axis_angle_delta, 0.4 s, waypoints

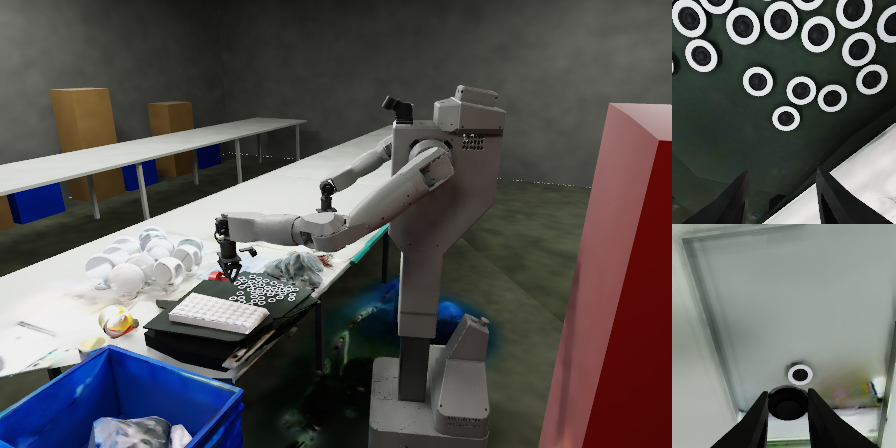R 464 -473 99, 0 1 -100, 92 39 0, 24. L 718 285 159, 1 -2 -100, -59 81 -2, 41. Base. Head -8 60. Camera 149 1705 911, 11 -93 -34, -99 -12 0

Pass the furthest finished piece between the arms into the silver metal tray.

right position: -0.1 0.1 -2.8; rotation: 0.33 0.80 -0.50 0.1; gripper: 1.9
left position: 0.0 0.2 -3.0; rotation: 0.79 0.44 0.43 0.3; gripper: 4.2
base: 0.0 0.0 0.0
